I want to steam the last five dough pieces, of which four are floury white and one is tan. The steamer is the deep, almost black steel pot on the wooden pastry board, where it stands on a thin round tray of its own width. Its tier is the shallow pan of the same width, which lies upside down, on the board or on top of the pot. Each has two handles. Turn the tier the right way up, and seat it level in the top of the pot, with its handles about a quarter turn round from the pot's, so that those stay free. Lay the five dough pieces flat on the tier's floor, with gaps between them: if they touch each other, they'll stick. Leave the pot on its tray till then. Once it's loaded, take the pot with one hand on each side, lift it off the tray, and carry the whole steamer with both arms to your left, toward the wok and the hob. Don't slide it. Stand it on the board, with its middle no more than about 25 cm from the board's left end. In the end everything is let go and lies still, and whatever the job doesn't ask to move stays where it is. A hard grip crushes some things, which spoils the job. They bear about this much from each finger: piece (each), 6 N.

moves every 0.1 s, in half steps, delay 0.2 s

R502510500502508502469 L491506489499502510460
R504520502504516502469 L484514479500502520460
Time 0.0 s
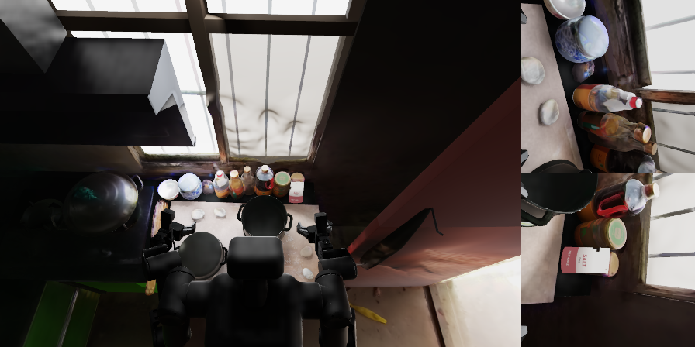C561 R562808367493559581599498510107e569802250 L423810370527557577595497469107e426802253

R500552496502536506476 L466534451499506540460
R500574494503550508493 L456552428498510556460e458426376
R488592479499558514500e444478443 L449568412497512564464e453396360
R488600469495562514500e483482463 L450576404495516566475
R489600459491562511500 L452586400497518566490
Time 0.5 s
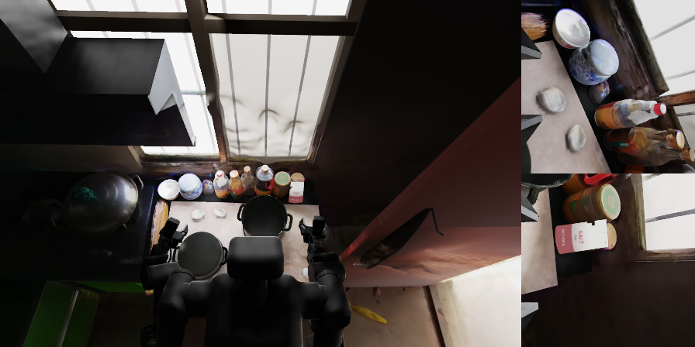C561 R565821366525555580595503468077e558800243 L411817358504561579584540464037e420788234

R484600453489558511500 L458590402499522562500
R480594444487558513500e495506514 L464602403501526560500e458394444
R477592436483558513500e502514526 L467604407505530559500e450416472
R477578438481552511500 L481610412508538553500
R477570440481546511500 L486614419510542549500
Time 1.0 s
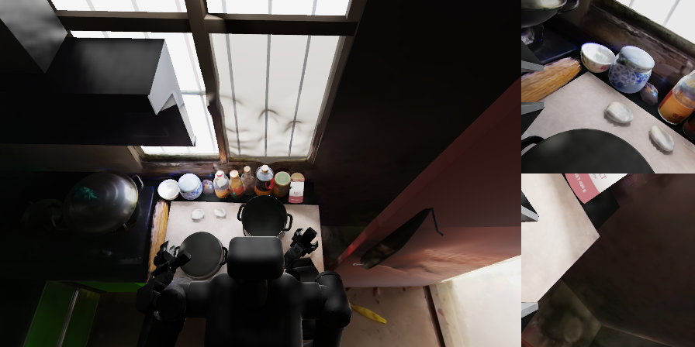C561 R563842353555565553566505425076e555800241 L401834341489552585544579457031e413769219

R481548456487532509500e502512524 L497612436511544539500
R486530475494518506500e511508519 L506608450512546531500
R497510492498508502500 L508576475508536521500
R498504498 L505550488505522510500
Re519504508 L506520498504510504500
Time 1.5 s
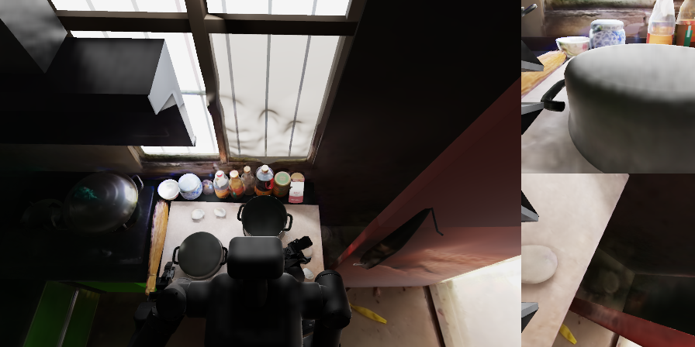C561 R560853344561573530544500410076e555802246 L400858326506541591500591459031e403767223

Re519504508 L502510498
R500498504
hold
hold
hold
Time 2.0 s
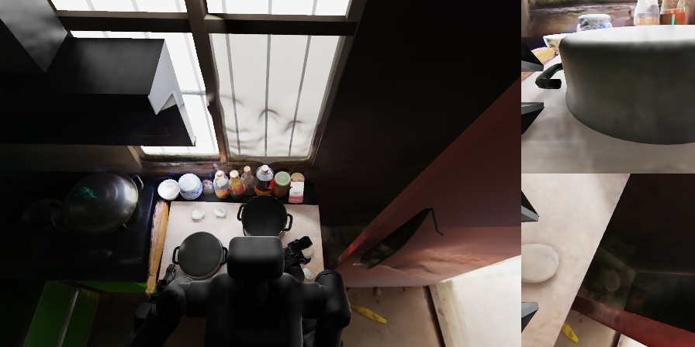C561 R560853344562573530544500410076e557802247 L401861326509539592496592461031e401769226

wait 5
L501506512
L504510524
L505510537500502500500
L505508541
L505504543
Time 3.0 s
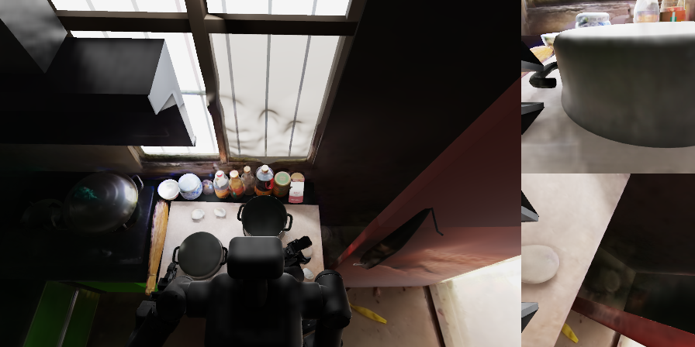C561 R560853344562573530544500410076e557802247 L402863331510540591496592461031e401772228

L505502541
L502500530
L500498520
L499500508500500498470
L500500502500500498469
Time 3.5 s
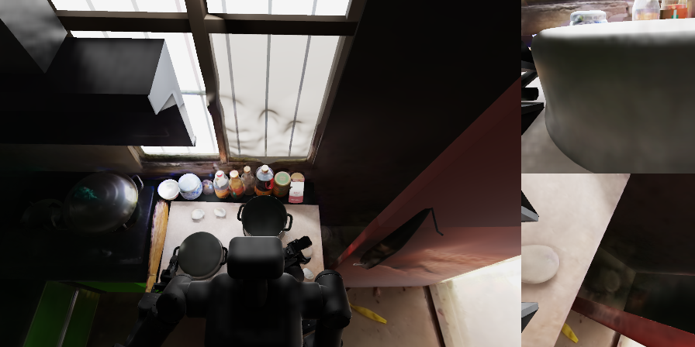C561 R560853344562573530544500410076e557802247 L403863338510539591496592461031e400775232

L500500500500500500480
L500502498500500500483
L500502498498500500483
L500504498498500500483
L500504498
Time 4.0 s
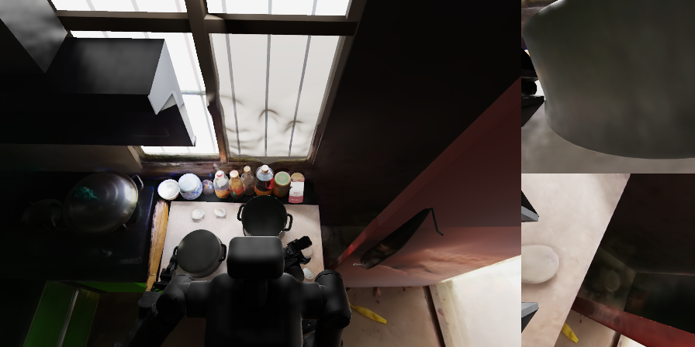C561 R560853344562573530544500410076e557802247 L403862339510538592496592462018e400776232

L500504496
L500504496
L500504496
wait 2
L500490498508500499490
L500478498516500497490
L498468500522500498490
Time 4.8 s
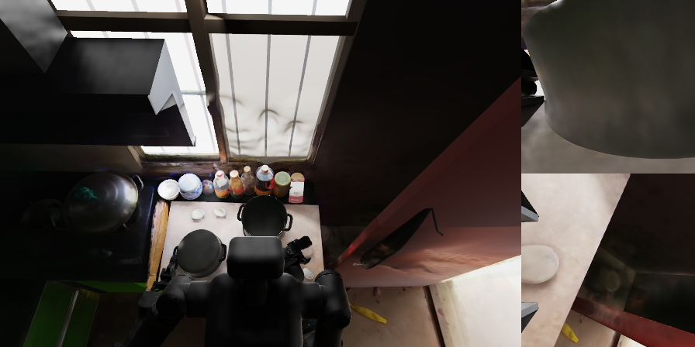C561 R560853344562573530544500410076e557802247 L403861338511535593496594465017e400776232

L498460500526498498486
L498446502532498497486
L498434502534500497488
L496426502531500494489
L498420504529502490489
